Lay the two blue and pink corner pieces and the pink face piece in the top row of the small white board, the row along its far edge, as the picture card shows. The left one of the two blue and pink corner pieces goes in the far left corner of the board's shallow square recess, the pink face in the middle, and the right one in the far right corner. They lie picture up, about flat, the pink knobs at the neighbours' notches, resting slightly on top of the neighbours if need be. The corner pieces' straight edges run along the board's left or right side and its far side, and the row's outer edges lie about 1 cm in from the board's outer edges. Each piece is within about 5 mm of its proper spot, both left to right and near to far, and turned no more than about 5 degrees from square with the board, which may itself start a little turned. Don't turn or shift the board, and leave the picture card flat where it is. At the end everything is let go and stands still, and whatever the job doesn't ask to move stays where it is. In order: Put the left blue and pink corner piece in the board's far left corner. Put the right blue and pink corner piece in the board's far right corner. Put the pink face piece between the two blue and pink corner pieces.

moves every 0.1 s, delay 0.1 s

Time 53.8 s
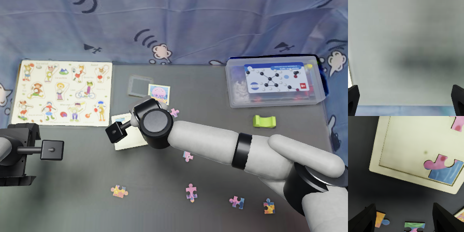C573 R483673295500600499449501586053e555594253 L414652268500600500505500400089e396550197

R508501498501494500500
R509500496501491501500
R511499494501490501500
R513500495501491500500
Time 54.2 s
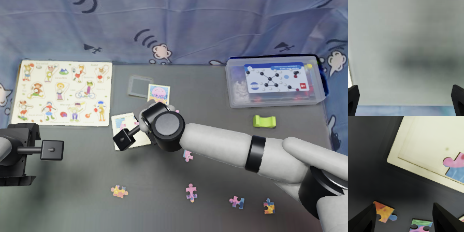C573 R487673292500600499441501580053e560592251 L414652268500600500505500400089e396550197

R507500498501494501500
R506499498501494501500
R508499496502491501500
R511499495502490501500
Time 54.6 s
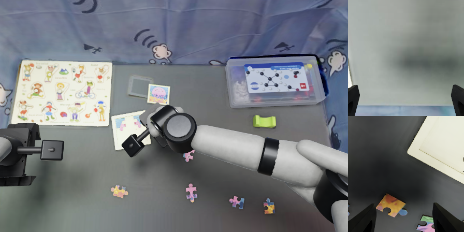C573 R491673290500600499433501574053e565589250 L414652268500600500505500400089e396550197

R513500496501490501500
R508499500502494501500
R507500499502494501500
R507499496501491501500
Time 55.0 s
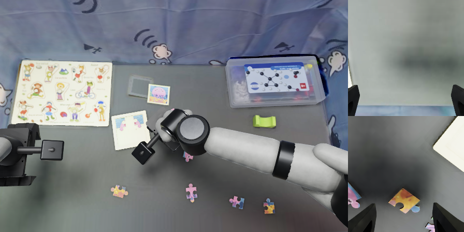C573 R496673287500600499426501567053e569587248 L414652268500600500505500400089e396550197

R512500495501490500500
R513499496502490500500
R507499498502493501500
R506499499502494501500
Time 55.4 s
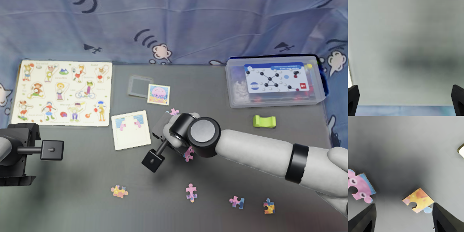C573 R500673284501600499419501558053e573584246 L414652268500600500505500400089e396550197

R506499498501492501500
R509500496501492501500
R509500497501493501500e509499493
R507500497501493501500
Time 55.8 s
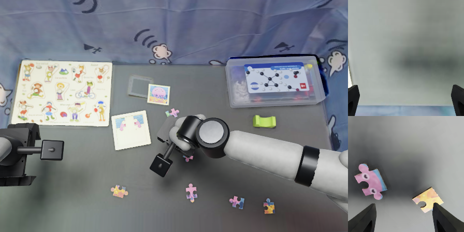C573 R504673283501600499414501550053e575582244 L414652268500600500505500400089e396550197

R504499498501495501500
R504500498501495501500
R504500498501493501500
R504501498501493501500
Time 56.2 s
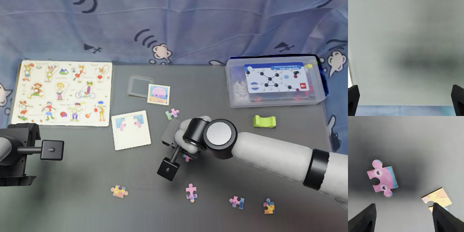C573 R506673281501600499410501544053e577581242 L414652268500600500505500400089e396550197

R504501498501494501500
R503500499501495501500
R503500499501495501500
R502500498501495501500
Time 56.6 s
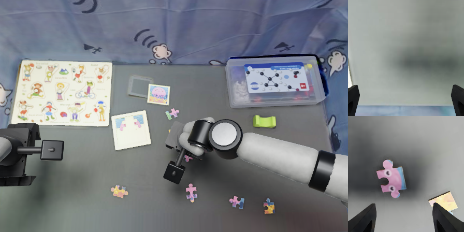C573 R509673280500600499408501538053e579580241 L414652268500600500505500400089e396550197

R502500499501495501500
R501500500501496501500
R501501500501495501500
R502503499501494501500
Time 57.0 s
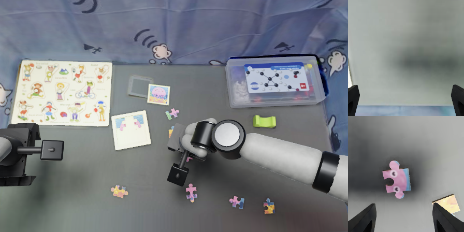C573 R510673279500600500406500534053e579579241 L414652268500600500505500400089e396550197

R503504499501494501500
R503504500500495501500
R503504501500495500500
R503504501501495500500
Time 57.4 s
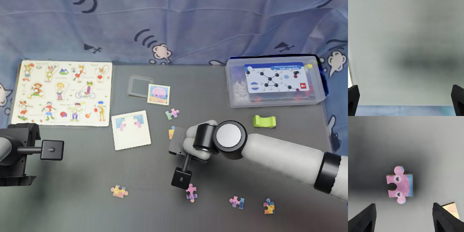C573 R510674278500600499404500527053e580579241 L414652268500600500505500400089e396550197

R500502501501496501500
hold
R500501502
R500500502
